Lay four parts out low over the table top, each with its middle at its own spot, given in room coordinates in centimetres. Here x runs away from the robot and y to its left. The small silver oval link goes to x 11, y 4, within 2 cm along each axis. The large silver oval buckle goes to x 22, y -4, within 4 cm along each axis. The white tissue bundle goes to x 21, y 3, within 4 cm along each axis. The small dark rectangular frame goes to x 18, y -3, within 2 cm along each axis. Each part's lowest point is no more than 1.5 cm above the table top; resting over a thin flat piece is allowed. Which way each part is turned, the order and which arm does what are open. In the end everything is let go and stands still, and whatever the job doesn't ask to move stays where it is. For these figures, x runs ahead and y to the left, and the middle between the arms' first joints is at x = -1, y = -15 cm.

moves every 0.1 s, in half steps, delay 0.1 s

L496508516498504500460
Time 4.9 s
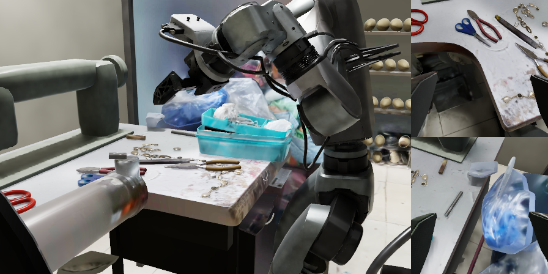C516 R513523543419558500502502600082e574518519 L490526404446559560571495570082e545524380

L490516532496508498460
L483532564492514498460
L477544584488520496473
L475552596486522496485e446510513
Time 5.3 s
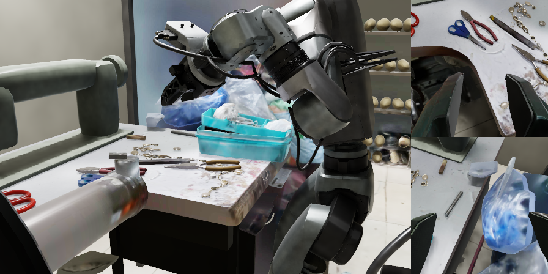C516 R513523543419558500502502600082e574518519 L487529411449560562575495566032e541525382

L477556596484522494495e442508515
L481558602486524492500
L481558602486526494500
L481560598486524492500
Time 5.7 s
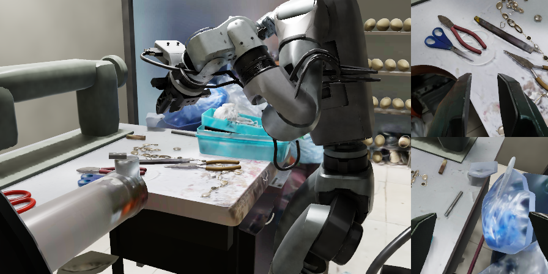C516 R513523543419558500502502600082e574518519 L482537429458566563583499556022e530528386

L479560596484524492500
L475558594484522494500
L475560594484522496500
L475560594484524496500
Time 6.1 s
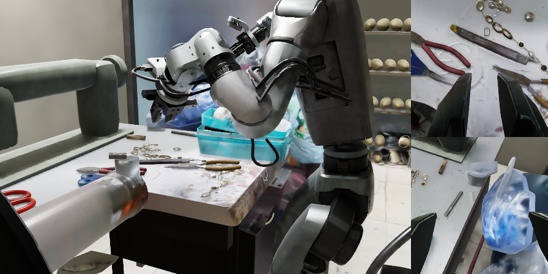C516 R513523543419558500502502600082e574518519 L478546444469571563589499545022e519529393

L473558594484524498500
L471556594484522498500
L471556596486522498500
L469554592486522498500
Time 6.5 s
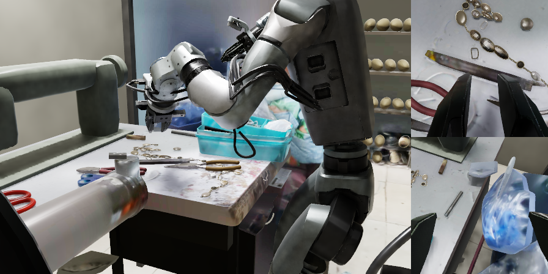C516 R513523543419558500502502600082e574518519 L473557464482577561595499530022e509528407

L469552588488522500500
L473542574488518500500
L475534562490516500500
L479520544494510502500
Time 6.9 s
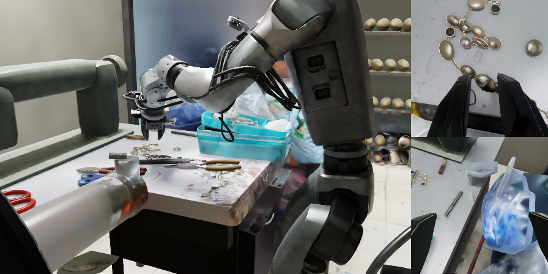C516 R513523543419558500502502600082e574518519 L469566479491582556598498519022e504524421

L482512532496508504500
L488498518500506504500
L490488514502504504500
L492482512502504506500
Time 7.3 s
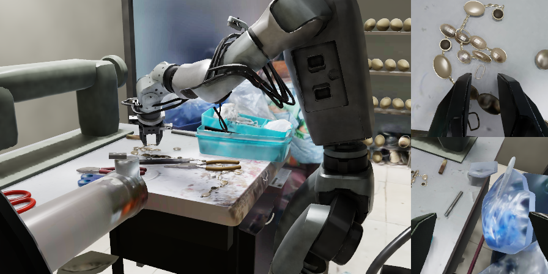C516 R513523543419558500502502600082e574518519 L468570483494584554599497516022e503521429

L492482512502502506500
L492480512502502506500
L492480514504504506500
L494484512504504504500
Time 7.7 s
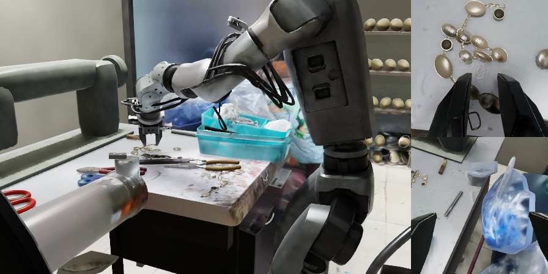C516 R513523543419558500502502600082e574518519 L467570483493584554599498515022e502521429

L496490508
L498496504
hold
hold
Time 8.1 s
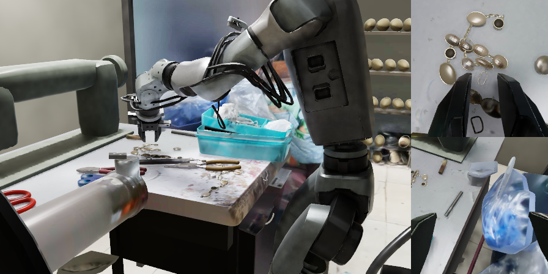C516 R513523543419558500502502600082e574518519 L467568484493583555599499514022e502520429

hold
hold
L500512498500506500500
L500524498500514500500
L500528496500516500500
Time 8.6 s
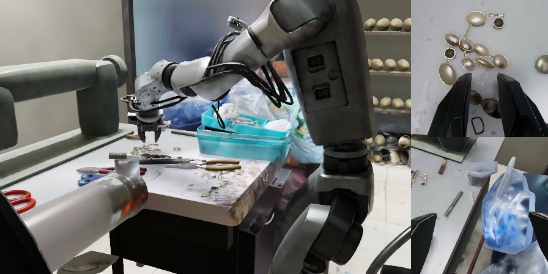C516 R513523543419558500502502600082e574518519 L467569484494583555599499512022e502520430

L500528496500510500500
L500528496
L500520500
L498514498
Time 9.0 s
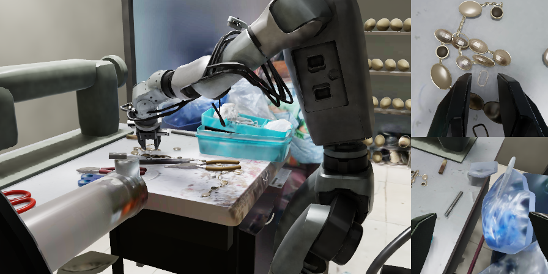C516 R513523543419558500502502600082e574518519 L467574484498583556600499506022e502520431

L498512498
L498510498
L498508498
L500506496498498500478
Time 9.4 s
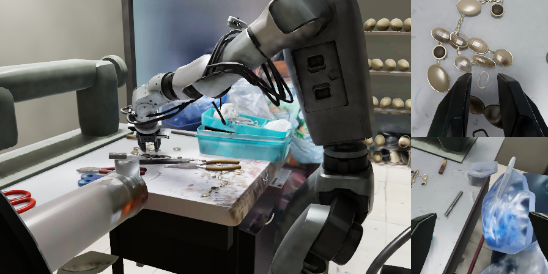C516 R513523543419558500502502600082e574518519 L467575484498583556600499505022e503519433

L500506496498498500478
L504506496498500498491
L502506496498500498491
L502506496498500498491
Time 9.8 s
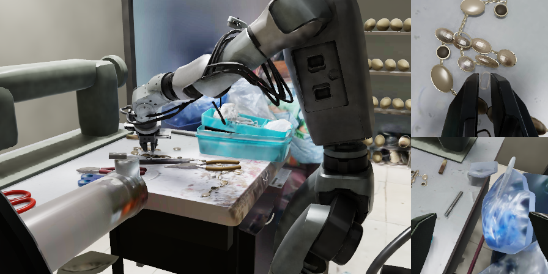C516 R513523543419558500502502600082e574518519 L466575484497583556600500506010e503520433

L506496494
L510484490
L512474490
L512464496
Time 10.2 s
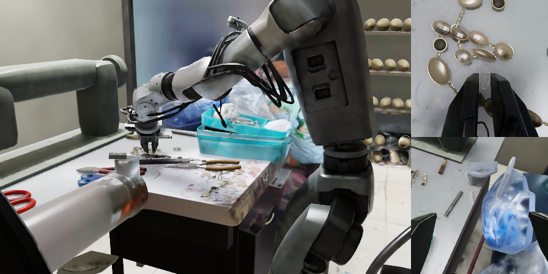C516 R513523543419558500502502600082e574518519 L467575482497584554600499507010e503521430

L510458502
L512460500
L508472504
L504484504
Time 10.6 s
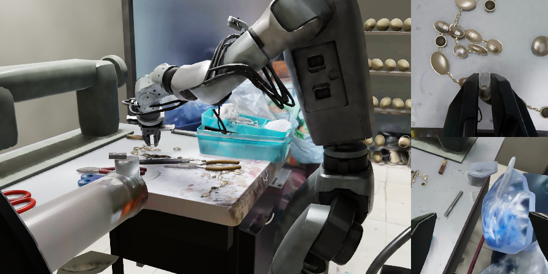C516 R513523543419558500502502600082e574518519 L469570481497584554600500506010e502522426

L500490506
L500490506
L498492504
L498492506
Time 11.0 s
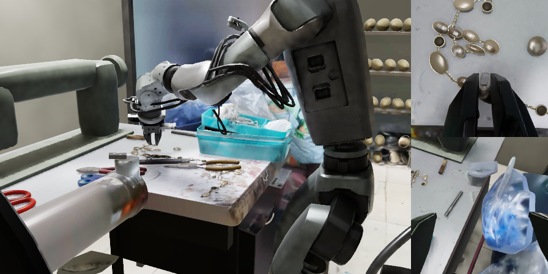C516 R513523543419558500502502600082e574518519 L469569481497584554600500506010e502522425

L498494504
L498496502
hold
hold
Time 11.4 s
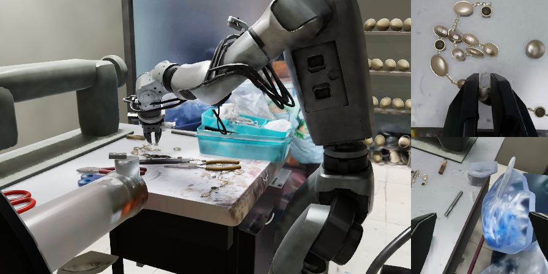C516 R513523543419558500502502600082e574518519 L469568481497584555600499506010e502522425

L508492484
L518488468
L541480444
L557472431
L565468421500502502491
